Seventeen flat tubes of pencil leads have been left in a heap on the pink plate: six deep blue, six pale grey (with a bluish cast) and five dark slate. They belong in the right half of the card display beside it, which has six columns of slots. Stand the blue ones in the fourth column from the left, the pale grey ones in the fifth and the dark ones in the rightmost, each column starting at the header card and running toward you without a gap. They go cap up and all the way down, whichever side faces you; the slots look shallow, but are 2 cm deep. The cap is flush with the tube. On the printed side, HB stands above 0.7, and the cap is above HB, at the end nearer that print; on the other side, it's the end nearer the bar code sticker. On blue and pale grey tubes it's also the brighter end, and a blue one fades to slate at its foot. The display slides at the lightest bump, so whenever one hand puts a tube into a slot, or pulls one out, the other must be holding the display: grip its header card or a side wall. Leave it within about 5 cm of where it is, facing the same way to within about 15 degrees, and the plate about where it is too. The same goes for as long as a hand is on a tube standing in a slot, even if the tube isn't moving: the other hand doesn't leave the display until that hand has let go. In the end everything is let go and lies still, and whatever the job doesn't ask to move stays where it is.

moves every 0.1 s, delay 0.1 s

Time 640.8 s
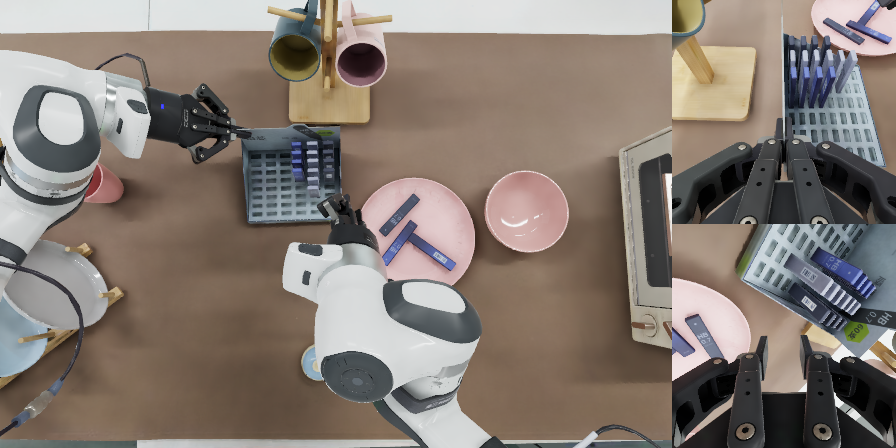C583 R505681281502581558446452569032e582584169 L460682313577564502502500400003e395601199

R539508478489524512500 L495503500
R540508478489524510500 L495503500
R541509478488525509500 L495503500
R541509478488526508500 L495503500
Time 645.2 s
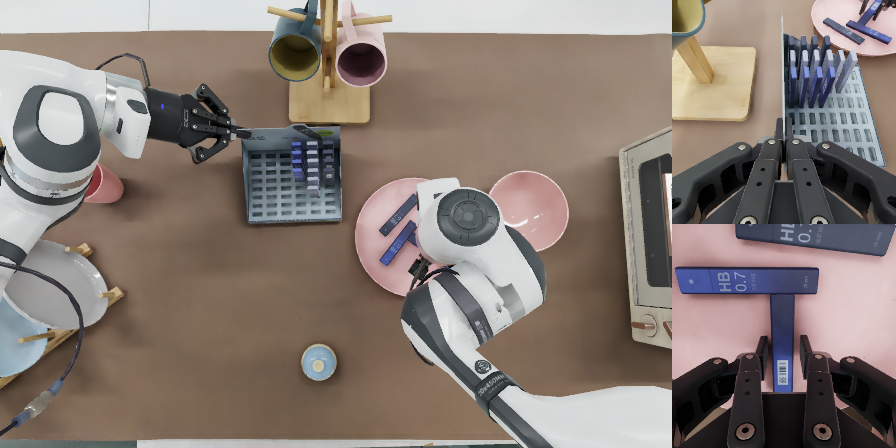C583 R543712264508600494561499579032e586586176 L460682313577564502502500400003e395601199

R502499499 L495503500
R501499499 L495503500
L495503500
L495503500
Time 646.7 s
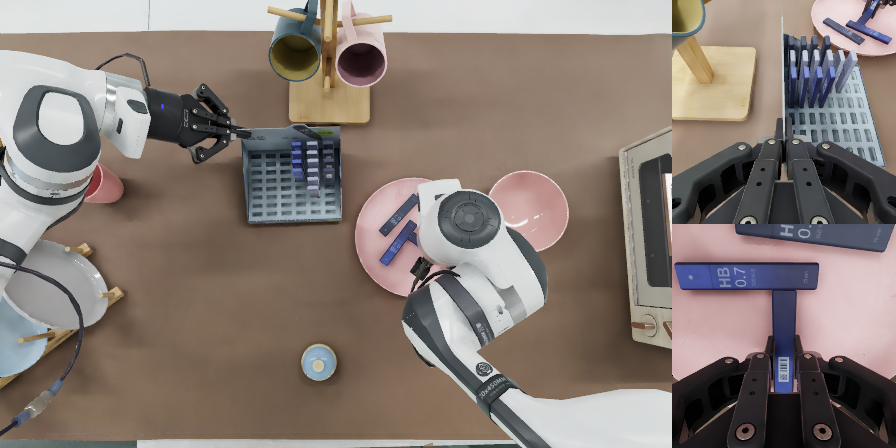C583 R544711264509599495561499579018e587586176 L460682313577564502502500400003e395601199

R500500501500500500483 L495503500
R500500501500500500483 L495503500
L495503500
L495503500
L495503500
L495503500
R500489501 L495503500
R500479501 L495503500
R496466500500496500490 L495503500
R491456500499492501490 L495503500
R482462498499483502490 L495503500
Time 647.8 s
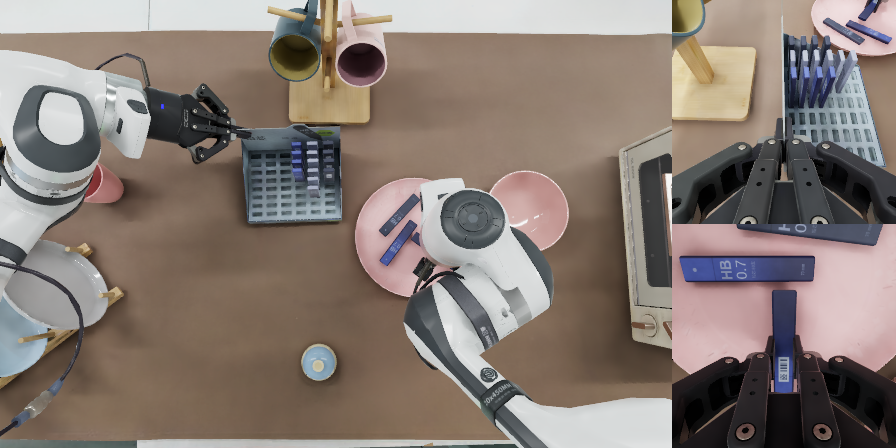C583 R545707263510599495561498579018e587585173 L460682313577564502502500400003e395601199

R474472496498477504490 L495503500
R468485494497473504490 L495503500
R467493494496472505490 L495503500
R466497494496471505490 L495503500
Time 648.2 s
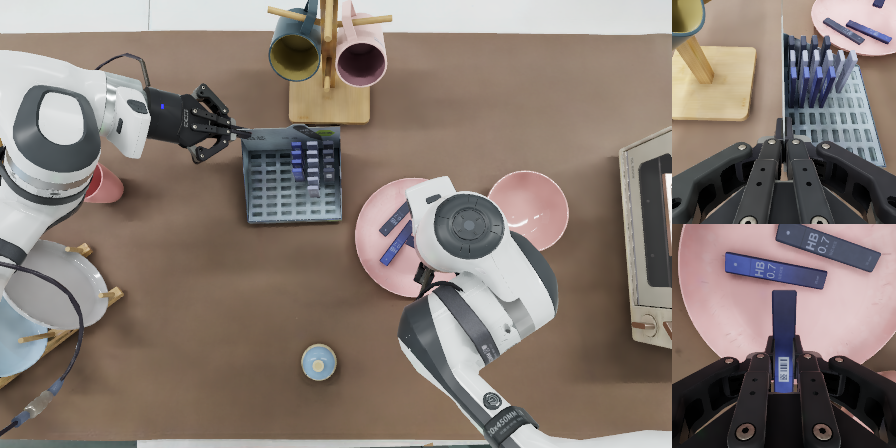C583 R540698262510599497543498590018e587583169 L460682313577564502502500400003e395601199

R466498495496471505490 L495503500
R465498496496471505490 L495503500
R464499497496471505490 L495503500
R463500498496471505490 L495503500
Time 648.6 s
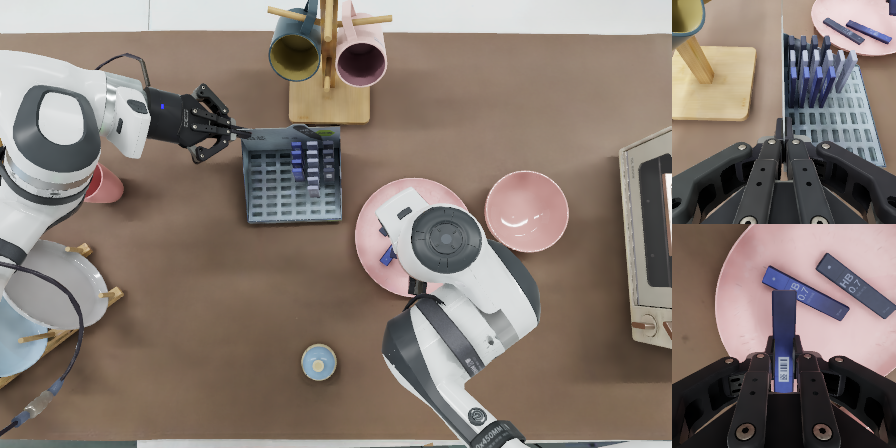C583 R534697260510599498516500599018e586583168 L460682313577564502502500400003e395601199

R462501498496471505490 L495503500
R462503499496471506490 L495503500
R461504500496470506490 L495503500
R461505501496470506490 L495503500
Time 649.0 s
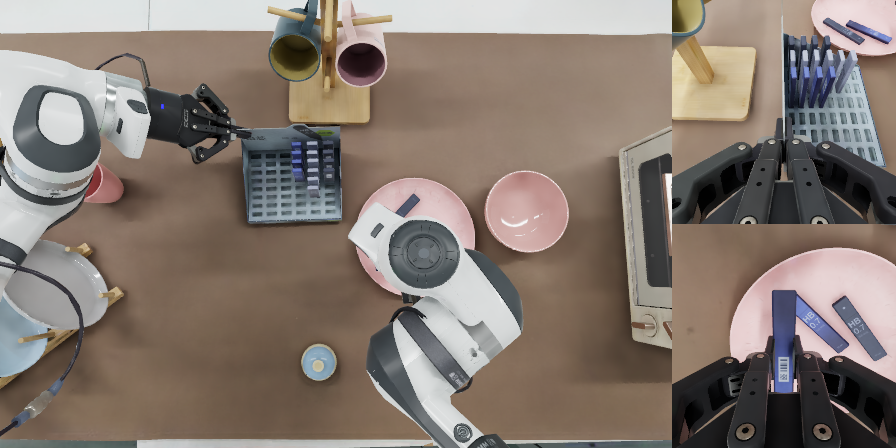C583 R527696257509600499487502599018e585583168 L460682313577564502502500400003e395601199

R459505501496471506490 L495503500
R459505501496471506490 L495503500
R458505501496471506490 L495503500
R458505501496471506490 L495503500
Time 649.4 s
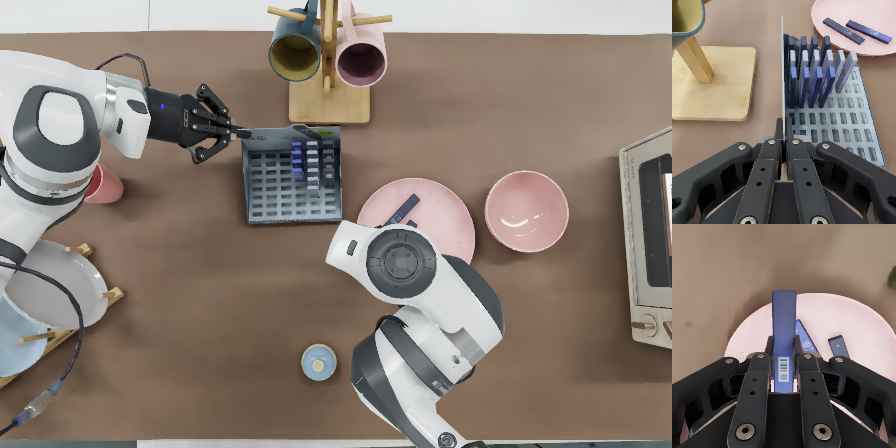C583 R520696256508600500460504591018e584584169 L460682313577564502502500400003e395601199

R458505501497471505490 L495503500
R459505501497470505490 L495503500
R459505502497470505490 L495503500
R460505503497470505490 L495503500
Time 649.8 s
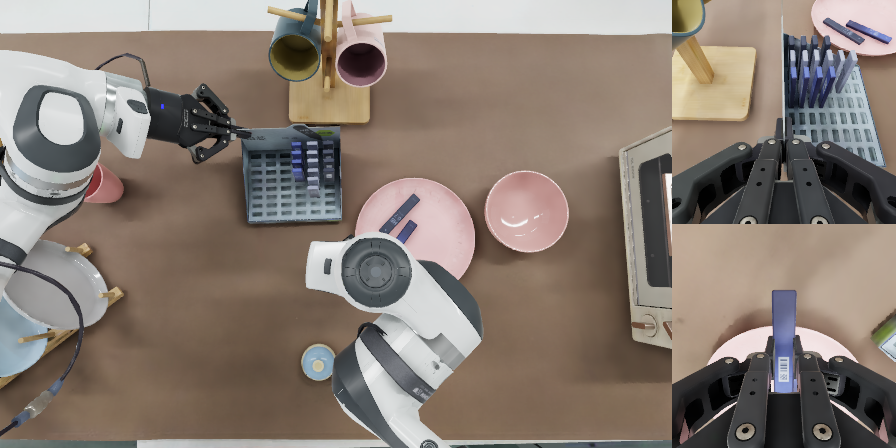C583 R512696254507600500436505576018e582585171 L460682313577564502502500400003e395601199

R460505503498470505490 L495503500
R461505503498470505490 L495503500
R461505503498470504490 L495503500
R461506503499470504490 L495503500
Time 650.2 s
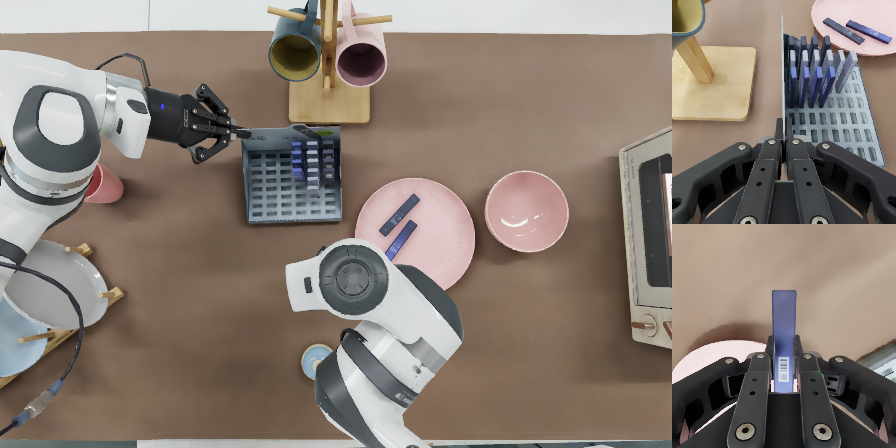C583 R505696252505600500417504555018e581586173 L460682313577564502502500400003e395601199

R461506503499470504490 L495503500
R461509503499470504490 L495503500
R461511503499470504490 L495503500
R465518505499474503490 L495503500
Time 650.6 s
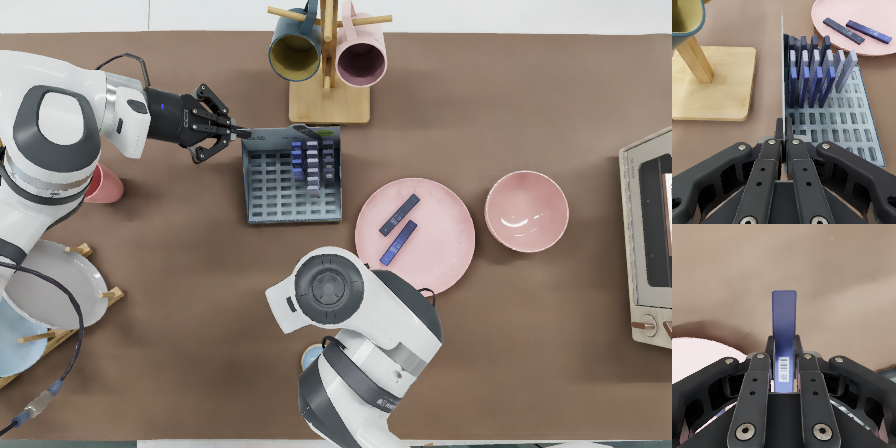C583 R497697250503600500404503529018e579587175 L460682313577564502502500400003e395601199

R469525506499478503490 L495503500
R475522507499486503490e487515520 L495503500
R479523507499491503490e488514518 L495503500
R483521508499494503490 L495503500
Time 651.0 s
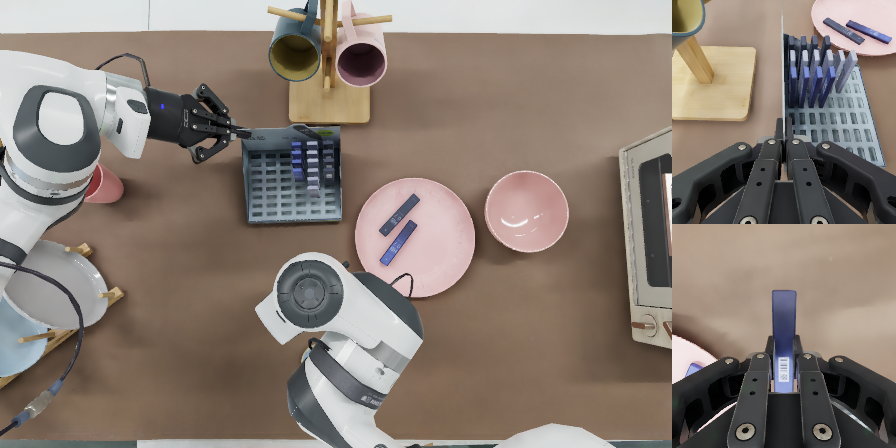C583 R492702249503600501401503512018e577589178 L460682313577564502502500400003e395601199

R486517509499496503490 L495503500
R487516509500496503490 L495503500
R488516509500497503490 L495503500
R489515508500497502490 L495503500
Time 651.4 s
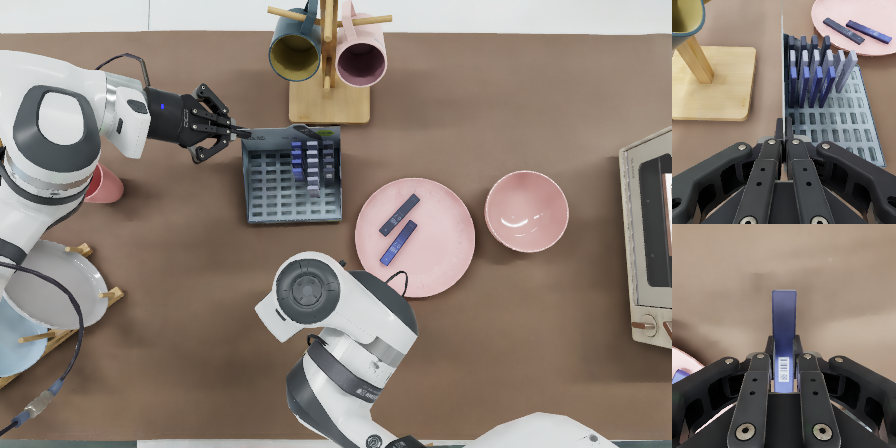C583 R491706249502600500401502510018e575591180 L460682313577564502502500400003e395601199

R489516507500497502490 L495503500
R489516507500497502490 L495503500
R489514506500497502490 L495503500
R490513506500498502490 L495503500
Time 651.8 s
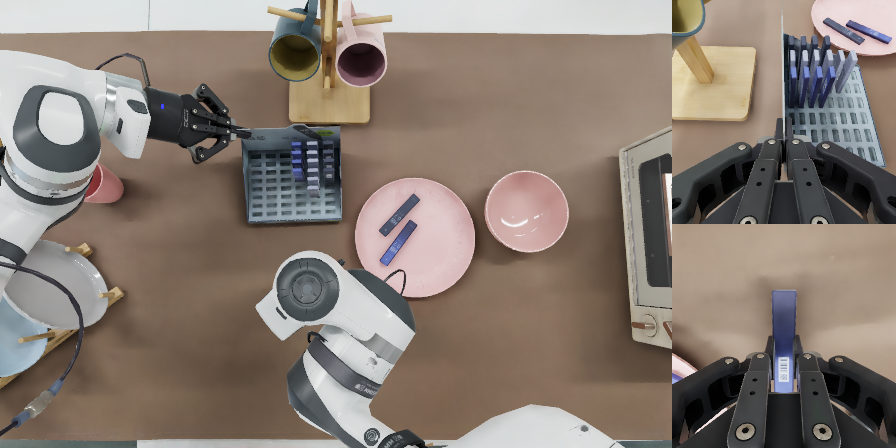C583 R491708250502600500400502509018e575592181 L460682313577564502502500400003e395601199

R490513506500498502490 L495503500
R490511506500498502490 L495503500
R490510506500498502490 L495503500
R490508506500498502490 L495503500
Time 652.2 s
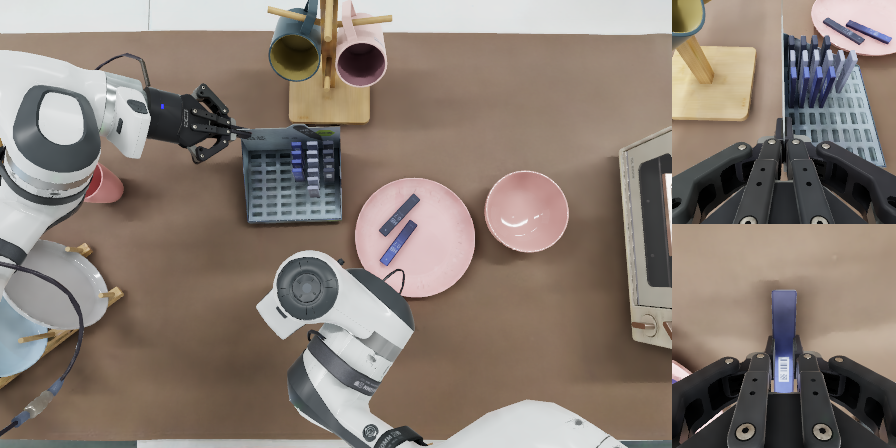C583 R491710250503600500400503509018e574592182 L460682313577564502502500400003e395601199

R490507506500498503490 L495503500
R490507506500498503490 L495503500
R490507506500498502490 L495503500
R492507505 L495503500
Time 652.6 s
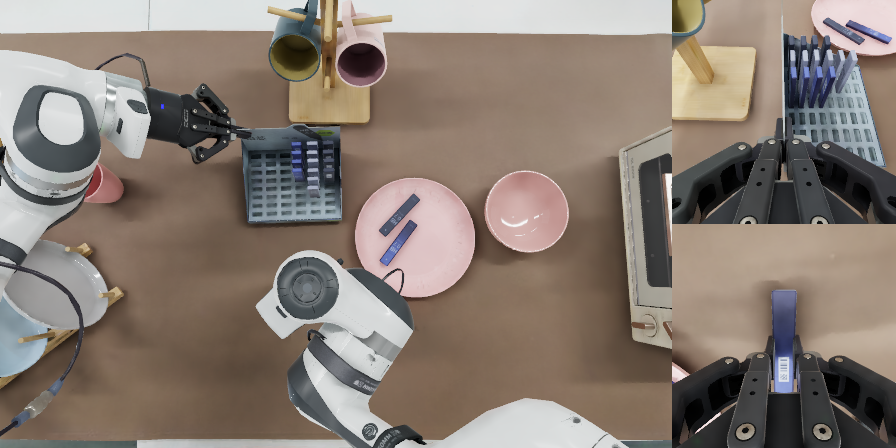C583 R490710250502600500400502509018e574593182 L460682313577564502502500400003e395601199

R493505505 L495503500
R494502504 L495503500
R496499503 L495503500
R498498502 L495503500
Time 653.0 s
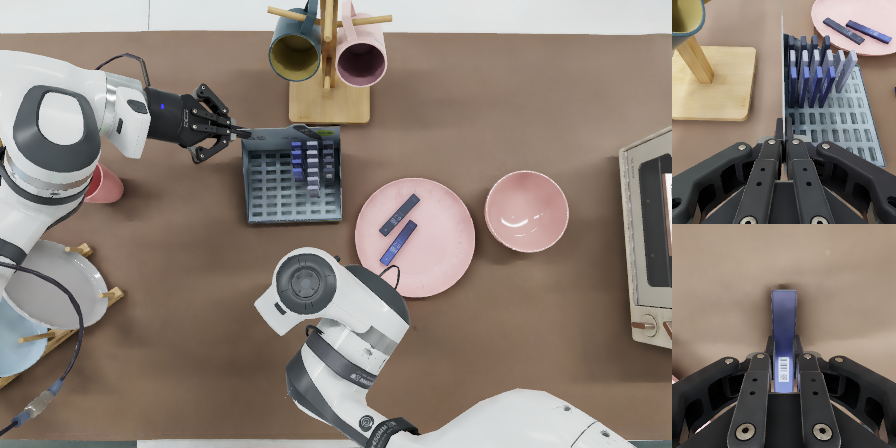C583 R489712251501600500400501507018e573594184 L460682313577564502502500400003e395601199

R500497500 L495503500
R502498499 L495503500
R503499499 L495503500
R503499498 L495503500
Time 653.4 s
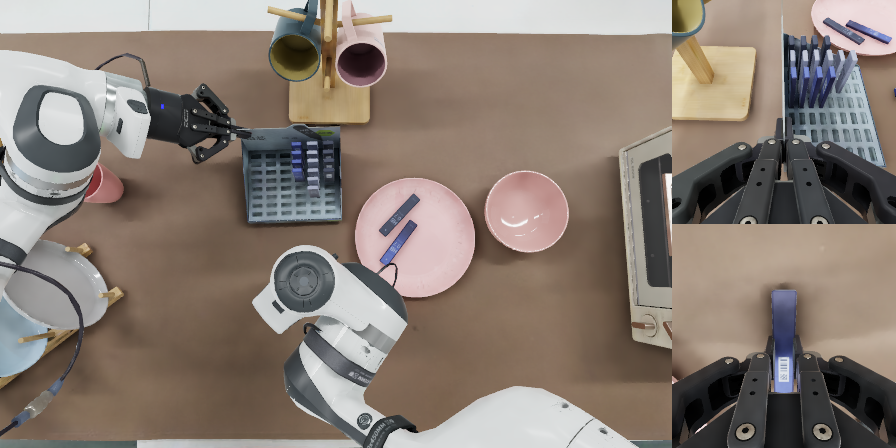C583 R488712252500600500400500507018e573594184 L460682313577564502502500400003e395601199

R503499498 L495503500
R503499498 L495503500
R503499498 L495503500
R502499499 L495503500
R502499499 L495503500
R502499499 L495503500
R501498499 L495503500
R501498500500500500527 L495503500
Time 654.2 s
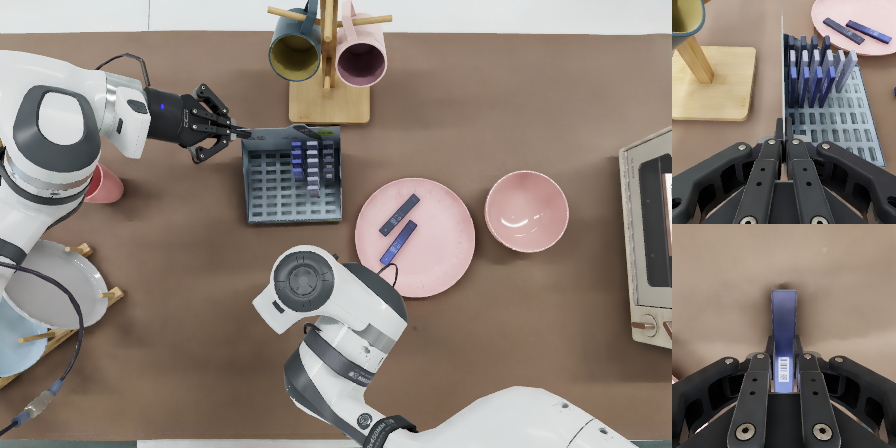C583 R488712251501600500400501507018e573594184 L460682313577564502502500400003e395601199

R501498500500500500527 L495503500
R501498500500500500527 L495503500
R501498500500500500519 L495503500
R501498500500500500507 L495503500
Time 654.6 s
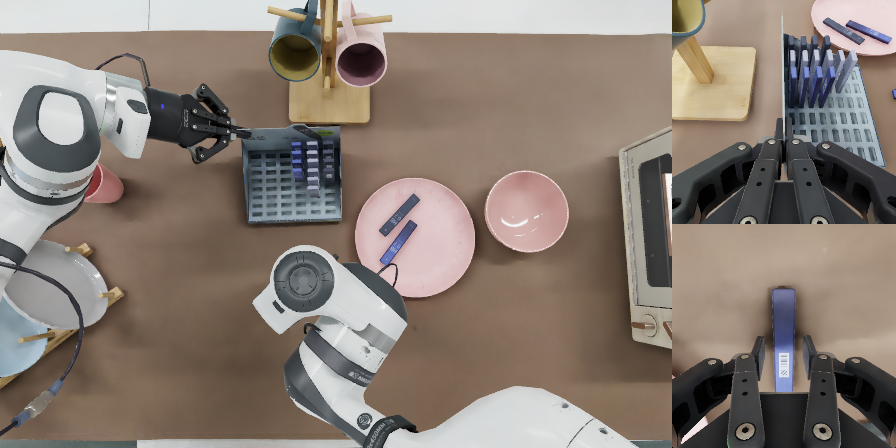C583 R488712251501600500400501507041e573594184 L460682313577564502502500400003e395601199

L495503500
L495503500
L495503500
L495503500
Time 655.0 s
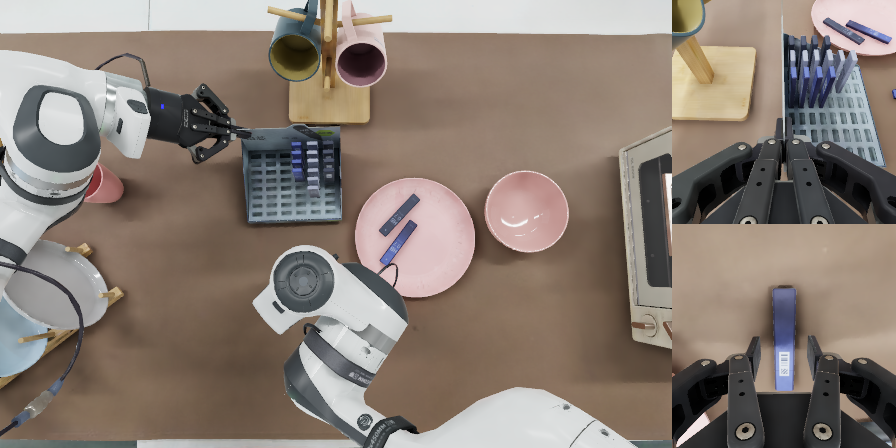C583 R488712251501600500400501507045e573594184 L460682313577564502502500400003e395601199

L495503500
L495503500
L495503500
R501496505496500501500 L495503500
R501490511493500501500 L495503500
R500489518488501502500 L495503500
R496492523483502503500 L495503500
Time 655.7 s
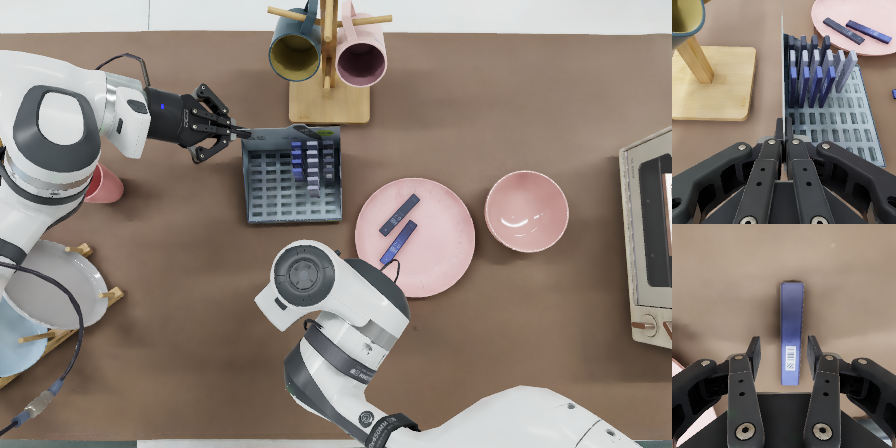C583 R491710253503600498400503506045e573595185 L460682313577564502502500400003e395601199

R491499519486502504500 L495503500
R487507519486501505500 L495503500
R485512516486501505500 L495503500
R484512513486501505500 L495503500
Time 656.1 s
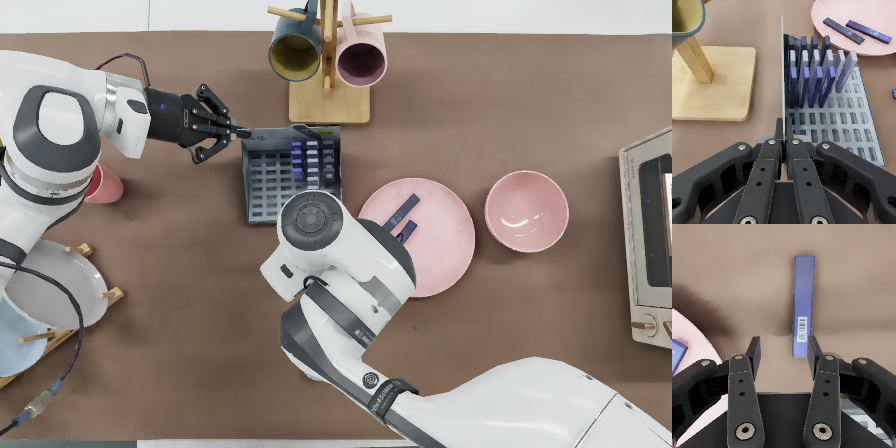C583 R493706259503599488400504506045e574598189 L460682313577564502502500400003e395601199

R484511513487502505500 L495503500
R485512511489502505500 L495503500
R485514508491502505500 L495503500
R486513504493502505500 L495503500
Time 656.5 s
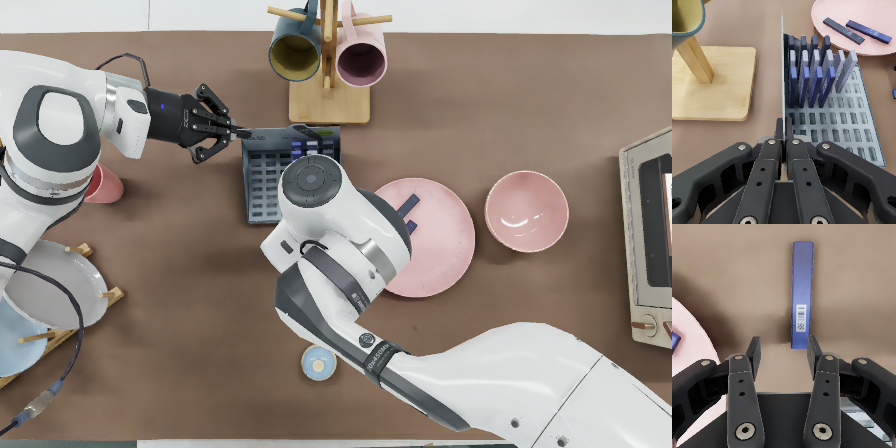C583 R493708262503598480400504506045e572603195 L460682313577564502502500400003e395601199

R486513502494502505500 L495503500
R488513500495502505500 L495503500
R488512499496502504500 L495503500
R488512500496502504500 L495503500
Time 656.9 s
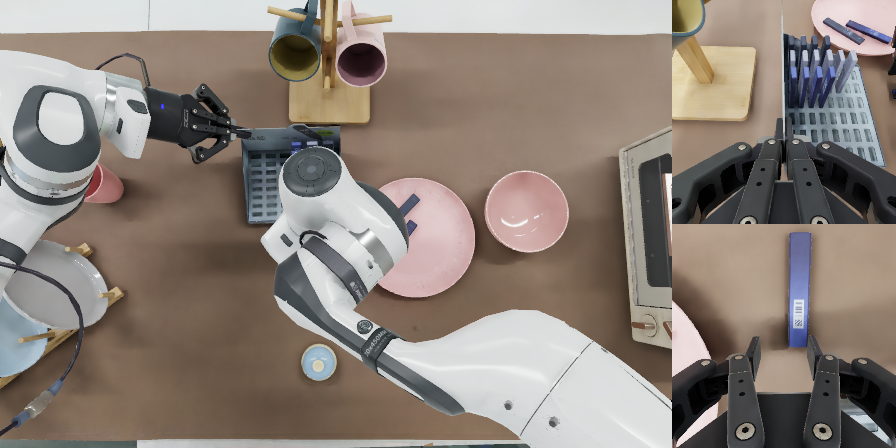C583 R492710263503597478400504506045e572605197 L460682313577564502502500400003e395601199

R488511500496502504500 L495503500
R488509500496502505500 L495503500
R488508501497502505500 L495503500
R488507501497502505500 L495503500
